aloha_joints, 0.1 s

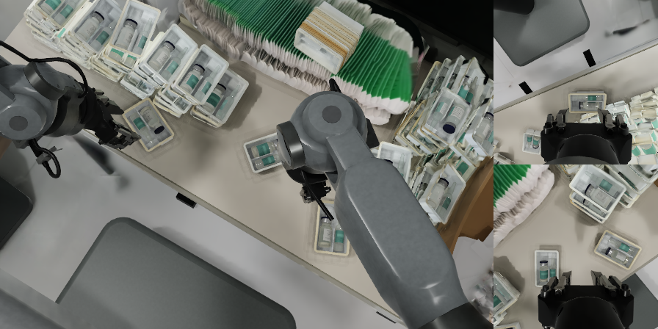R joints -4 45 -48 100 155 5 78, 430 -139 92, 5 7 -100, -62 -78 -8, 39. L joints -44 -49 125 -121 63 1 34, 372 170 93, 33 -16 -93, 43 90 0, 58. Camera 144 -200 1095, 26 15 -96, 50 -87 0
[-0.762, -0.859, 2.179, -2.118, 1.104, 0.009, 0.588, 0.65, -0.068, 0.780, -0.833, 1.738, 2.710, 0.091, 1.360, 0.44]

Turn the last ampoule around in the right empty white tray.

done
